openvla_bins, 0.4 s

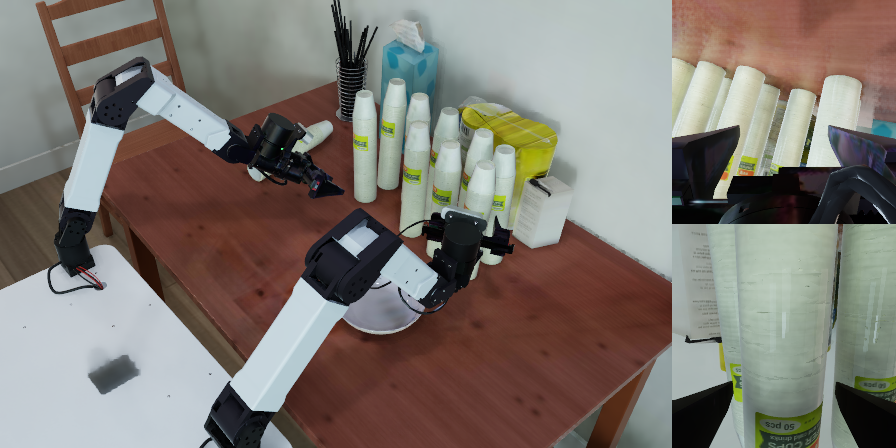R 270 -14 1331, 37 -57 74, -93 -24 28, 74. L -6 -85 1492, 85 31 43, -30 -39 87, 78. Camera 988, 0 -77 -64

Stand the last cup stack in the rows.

129 129 128 127 129 128 233 128 128 128 128 128 128 232
